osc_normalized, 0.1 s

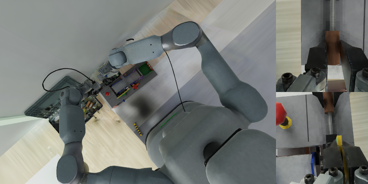R 537 142 288, 4 50 -87, 100 -8 0, 4. L 537 206 246, -2 -35 -94, -100 8 0, 13. Camera 294 68 1283, 4 -4 -100, -68 -74 0

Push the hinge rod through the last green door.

[0.000, 0.000, 0.000, 0.000, 0.000, 0.000, 1.00, 0.001, -0.002, -0.001, 0.000, 0.000, 0.000, 1.00]
